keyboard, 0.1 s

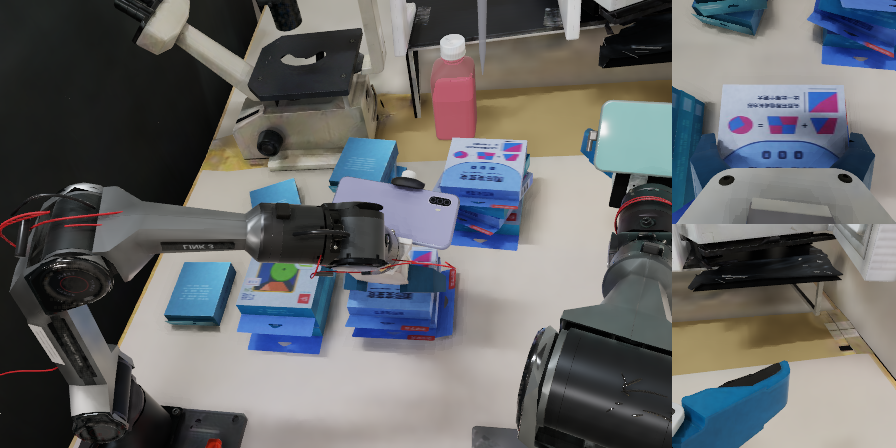R 288 595 588, 39 29 87, 92 -1 -40, 128. L -66 707 503, 10 87 49, 98 -1 -19, 118. Camera 761, -16 74 66, 98 21 0

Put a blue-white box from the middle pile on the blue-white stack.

L> a1 r11 w1 z11
